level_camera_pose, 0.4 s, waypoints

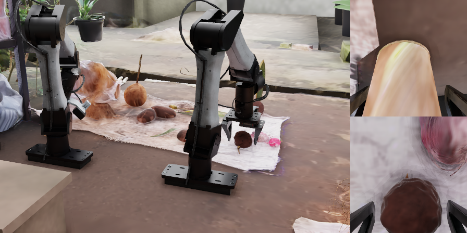R 226 497 1160, 5 99 11, 92 0 -38, 84. L -428 477 1259, -39 92 -6, 12 -1 -99, 83. Camera 524, 0 34 94, 100 -1 0
R556624540505599511592500462084 L393619565461592494512499401083

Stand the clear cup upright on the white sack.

R557625540505599513593500464031 L392620566460592494512499401082
